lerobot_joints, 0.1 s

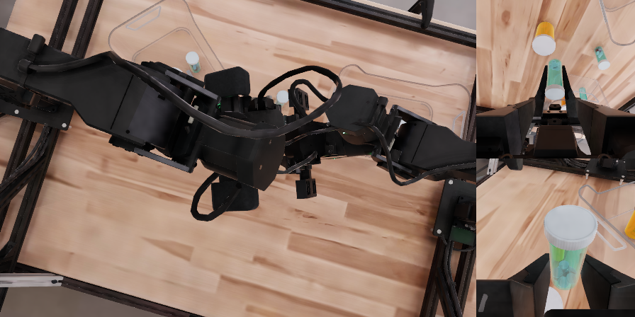R joints -9 95 52 9 -25 -16, -1 -4 145, -29 81 -51, 94 34 0, 22. L joints -5 106 103 -61 -11 -23, -6 16 218, 15 -43 -89, 94 34 0, 46. Camera -69 23 726, 7 2 -100, 27 -96 1
{"right_j1.pos": -9.1, "right_j2.pos": 95.0, "right_j3.pos": 51.7, "right_j4.pos": 9.3, "right_j5.pos": -24.6, "right_j6.pos": -15.9, "right_grip.pos": 28, "left_j1.pos": -5.1, "left_j2.pos": 106.4, "left_j3.pos": 102.7, "left_j4.pos": -61.4, "left_j5.pos": -11.0, "left_j6.pos": -22.6, "left_grip.pos": 58}

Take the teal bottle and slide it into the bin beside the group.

{"right_j1.pos": -9.0, "right_j2.pos": 95.0, "right_j3.pos": 51.7, "right_j4.pos": 9.4, "right_j5.pos": -24.7, "right_j6.pos": -15.7, "right_grip.pos": 0, "left_j1.pos": -5.0, "left_j2.pos": 106.7, "left_j3.pos": 102.0, "left_j4.pos": -60.2, "left_j5.pos": -11.0, "left_j6.pos": -22.6, "left_grip.pos": 60}
